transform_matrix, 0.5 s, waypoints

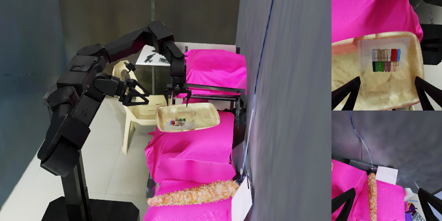R 346 -300 400, 94 1 -33, 11 -95 29, 99. L 433 74 133, 2 -29 -96, -100 -4 -1, 86. Camera 546 -1488 1166, -9 82 -56, 99 11 0
right matrix: 0.311 0.111 0.944 0.346 0.311 -0.950 0.009 -0.300 0.898 0.291 -0.330 0.400; gripper: 0.099
left matrix: 0.035 -0.999 0.017 0.433 -0.957 -0.038 -0.288 0.074 0.289 -0.006 -0.957 0.133; gripper: 0.086

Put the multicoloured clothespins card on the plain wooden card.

right matrix: 0.312 0.110 0.944 0.345 0.310 -0.951 0.009 -0.297 0.898 0.290 -0.331 0.401
left matrix: 0.038 -0.999 0.026 0.436 -0.955 -0.044 -0.294 0.073 0.295 -0.013 -0.955 0.140; gripper: 0.087
